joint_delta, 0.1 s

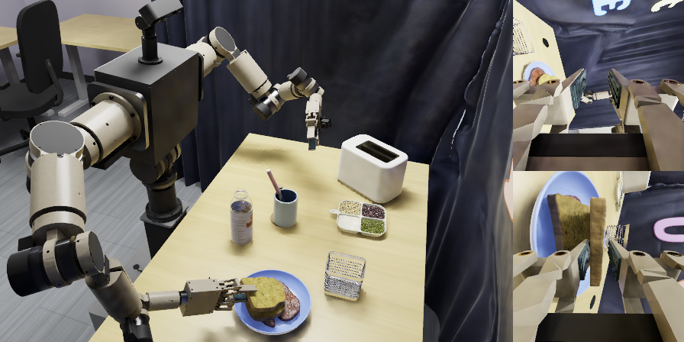R joints -19 41 119 81 -96 -59 -96, 442 -336 81, 67 65 -36, 26 25 93, 22. L joints -135 -85 132 -93 -82 41 -38, 504 21 361, 18 -98 -3, -16 -6 98, 29. Camera 706 -1010 968, -28 78 -56, 94 34 0

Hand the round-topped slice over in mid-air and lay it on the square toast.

R499483490507487489498501 L500500500500500500500501
